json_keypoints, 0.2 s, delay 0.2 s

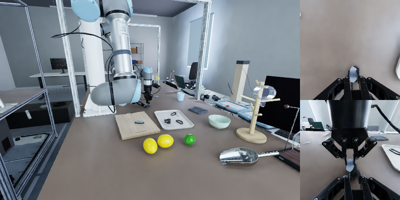R 382 -66 15, 81 13 -58, 16 -99 0, 29. L 418 -47 37, 0 0 -100, 18 -98 0, 25. Camera 49 -1247 464, 29 91 -31, 95 -31 0
{"right": {"points": [285.5, -81.2, 84.5, 378.7, -41.7, 15.5, 386.3, -89.9, 15.4]}, "left": {"points": [417.8, -47.1, 157.2, 422.3, -69.5, 37.2, 414.2, -25.5, 37.1]}}

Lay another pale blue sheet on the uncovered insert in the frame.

{"right": {"points": [285.7, -81.1, 84.6, 381.0, -55.7, 15.5, 384.2, -75.7, 15.4]}, "left": {"points": [409.7, -60.6, 148.0, 412.0, -70.4, 28.0, 408.3, -50.7, 28.0]}}
